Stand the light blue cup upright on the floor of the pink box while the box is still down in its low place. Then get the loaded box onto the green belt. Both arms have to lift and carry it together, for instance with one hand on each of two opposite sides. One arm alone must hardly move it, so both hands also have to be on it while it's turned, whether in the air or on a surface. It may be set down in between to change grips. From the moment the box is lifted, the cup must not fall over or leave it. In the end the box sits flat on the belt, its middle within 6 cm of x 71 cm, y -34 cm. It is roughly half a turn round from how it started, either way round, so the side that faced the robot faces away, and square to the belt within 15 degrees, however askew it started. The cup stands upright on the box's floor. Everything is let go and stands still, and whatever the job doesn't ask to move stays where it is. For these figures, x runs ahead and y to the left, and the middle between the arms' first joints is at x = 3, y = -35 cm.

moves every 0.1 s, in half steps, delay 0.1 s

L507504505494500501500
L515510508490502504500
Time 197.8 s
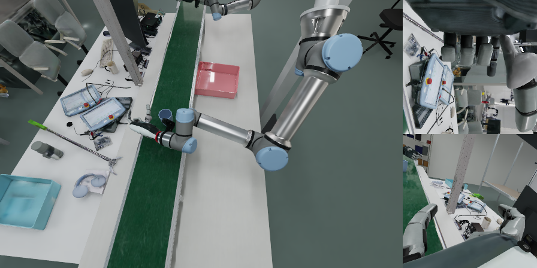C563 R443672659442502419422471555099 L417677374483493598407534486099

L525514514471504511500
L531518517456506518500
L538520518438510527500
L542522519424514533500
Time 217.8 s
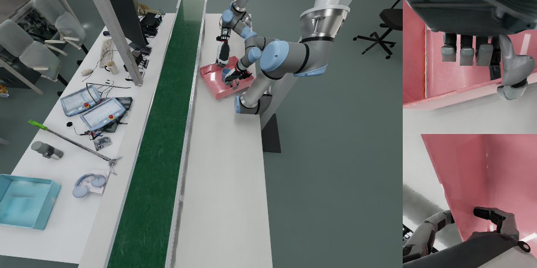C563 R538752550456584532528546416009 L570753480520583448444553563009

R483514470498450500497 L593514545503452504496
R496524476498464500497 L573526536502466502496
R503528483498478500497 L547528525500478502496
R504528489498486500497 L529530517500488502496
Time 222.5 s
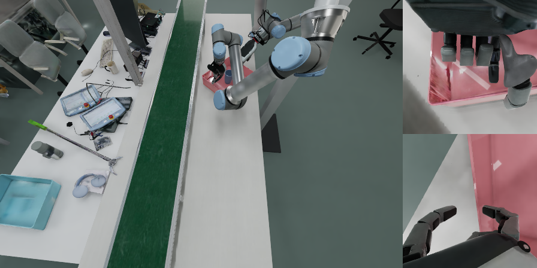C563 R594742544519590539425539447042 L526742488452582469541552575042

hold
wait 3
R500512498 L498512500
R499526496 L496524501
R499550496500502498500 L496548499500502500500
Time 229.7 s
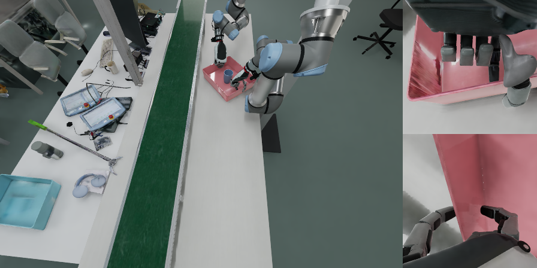C563 R537757556465590526539539417040 L580757480521583448433551554041

R502502500500500500505 L499502496500500500505
R502502500500500500505 L500502498500500500505
R500502500500500500505 L500500498500500500505
L500500500500500500505
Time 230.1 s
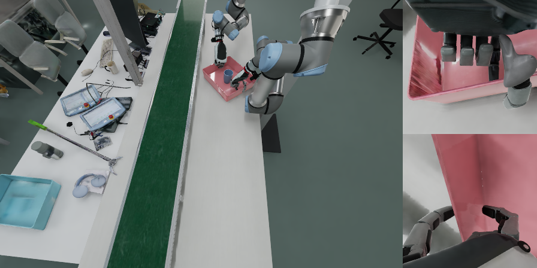C563 R537758556465590526539539417041 L580758479521583448433551554041

L500500500500500500505
L500500500500500500505
L500500500500500500505
L500500500500500500505
R500482502 L502482500500500500505
R500466502 L502464502500500500505
R502424502 L500422500500502500505
R502384500500502500500 L498386500500502500505
R530380509498524502500 L470384491499526506505
R556388517498544502500 L442392481500550510505
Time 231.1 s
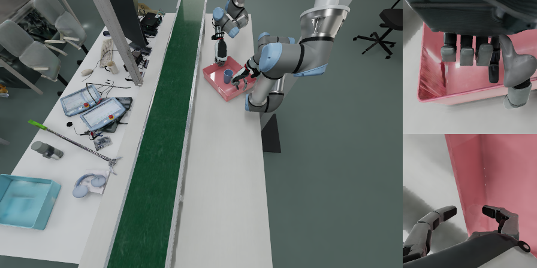C563 R538749556465590527538539416041 L580748479520583447434551555042

R583418521496562503500 L415422478500574514500
R601446523496574503500 L397446477501588518500
R611468518495580505500 L388468486503596520500
R613480511495584505500 L383482491506600521500
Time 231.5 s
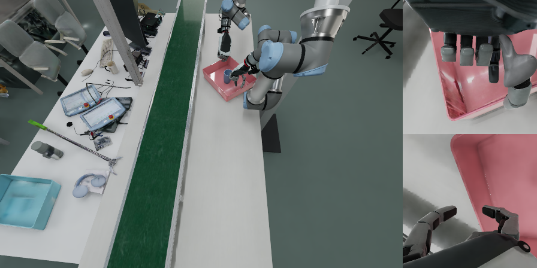C563 R548740558472590534514539409041 L570739476499583444451548573042

R612486503495584505500 L383490504508602521500
R611490496497586505500 L384492511510602521500
R607492488497586507500 L386496521512602520500
R604494480497586507500 L389496527513602518500
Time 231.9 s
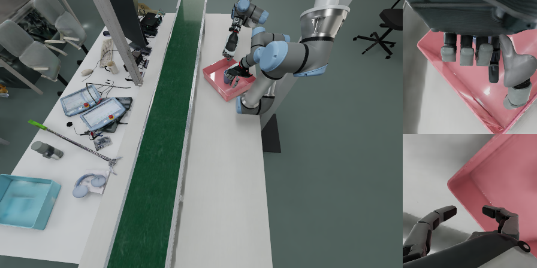C563 R562739558484590541480538410041 L556739476471584453482543588042

R601496471497584507500 L395500536515602518500
R597498463497584507500 L397502542517602515500
R592504454499582508500 L403508549516602513500
R586506447499582508500 L407512552518602513500
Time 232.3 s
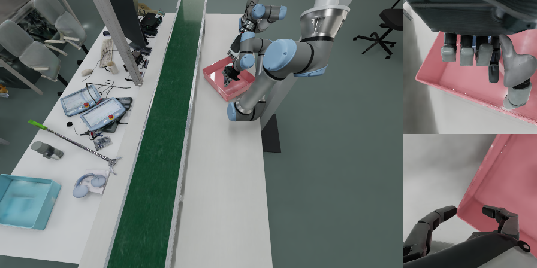C563 R574740555498590544449537423042 L544739481450583476518537591042

R576510445499574508500 L420516552516594510500
R566512444499568508500 L429518548515586508500
R549510451499552506500 L445516538513568506500
R536508459499540506500 L460514529511552504500
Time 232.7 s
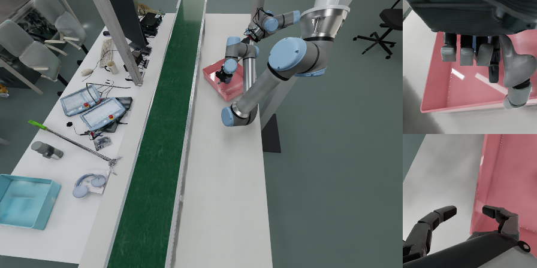C563 R583742549510589544426536443042 L535741488443582503550532580042

R522504472499524504500 L474510516507532503500
R511502482500514502500 L483506509504520501500
R507500491500508502500 L490504504502510500500
R501500496 L494502503
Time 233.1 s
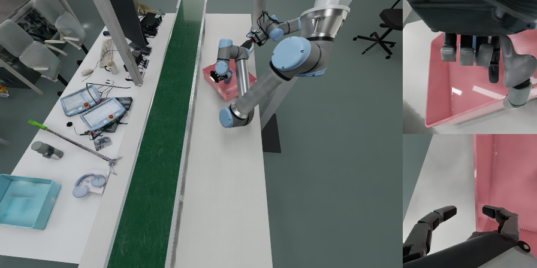C563 R586742546513590542420535450042 L532742490443581513560531574042

L496502501
hold
hold
hold
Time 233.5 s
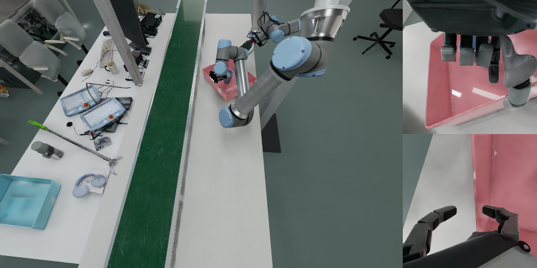C563 R586742546513590542420534451042 L532742490444581514561530573042

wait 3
R502512502 L502510502
R503524504 L503524504
R503548504 L503548504
R503570504 L505570503
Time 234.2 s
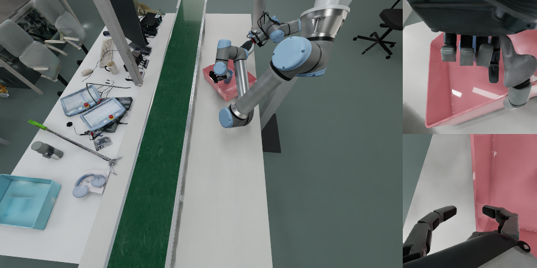C563 R586744545513590542420534451042 L531744490443581514561530573042

R501578504 L504580501
R501580504 L504582501
R500568502 L504570499
R500556502 L504556499
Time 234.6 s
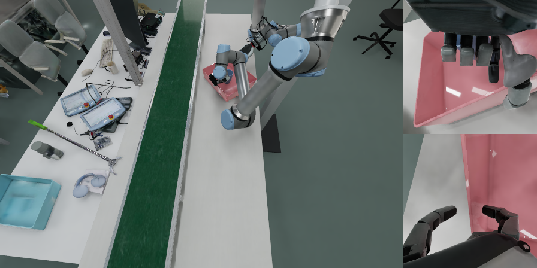C563 R586753546513590542420534451042 L532753491443581514561530573042

R498538502 L504540499
R498524502 L504526499
R498514502500500500488 L504516497498500500488
R498508502500500500488 L502510498498500500488
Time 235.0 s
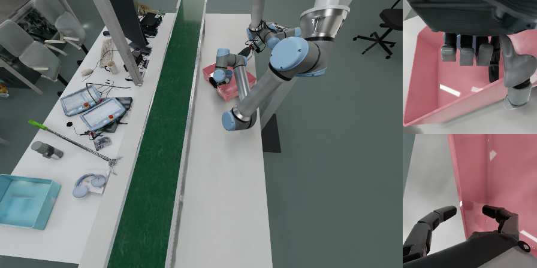C563 R586757546513590542420534451042 L532757491443581514561530573042

R500504502500500500480 L502506498498500500481
R500502502500500500489 L502504498500500500489
R500500502500500500487 L502500500500500500487
R500498500500500500493 L502498500500500500494
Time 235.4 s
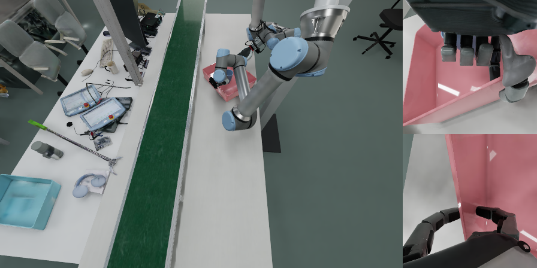C563 R586758546513590542420534451018 L532758490443581513561531573017

R500498500500500500487 L500498500500500500487
R500498500500500500494 L500496500500500500493
hold
hold
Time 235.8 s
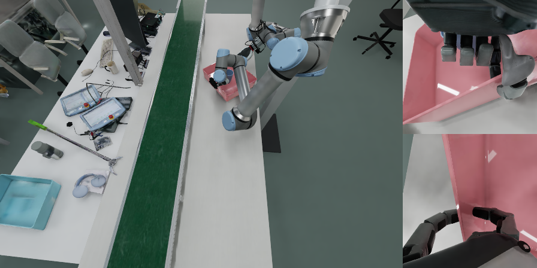C563 R586758546513590542420534451007 L532758490443581513561531573006

R500494500 L500494502
R500490500 L500490502
R502478498 L500478500
R502466498 L500466500
R501464496 L502464500
R503464495 L502464500
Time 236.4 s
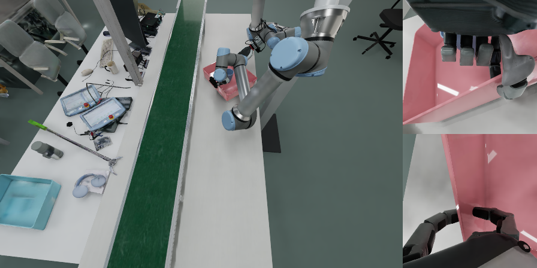C563 R586755546513590542420534451007 L532755490443581513561531573006

R501474496 L500474500
R501484496 L500484500
R502492498 L500492500
R502496498 L500496500
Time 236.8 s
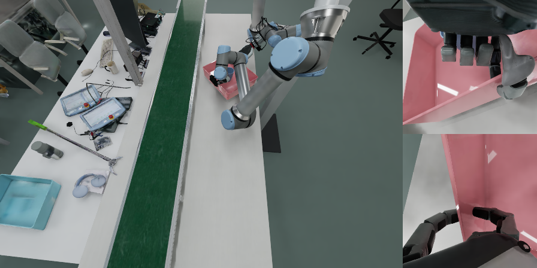C563 R586752546513590543420535451007 L532752490443581513561531573006

hold
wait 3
R502490498 L500490500
R503480495 L502480500
R507450491 L507450493
